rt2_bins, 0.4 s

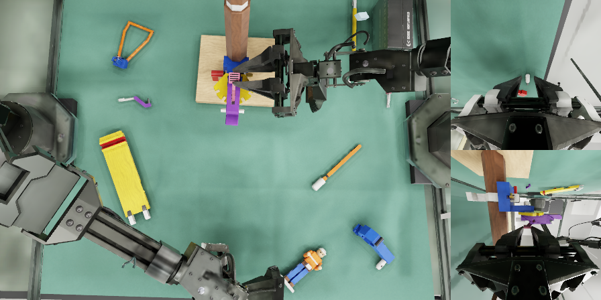R 92 1 163, 3 97 -26, -100 2 -3, 19. L -286 72 21, 2 27 -96, -100 6 0, 30. Camera -154 8 795, 17 3 -98, 1 -100 -3

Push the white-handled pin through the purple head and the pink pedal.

0 128 128 128 128 128 128 233 128 128 128 128 128 128 169
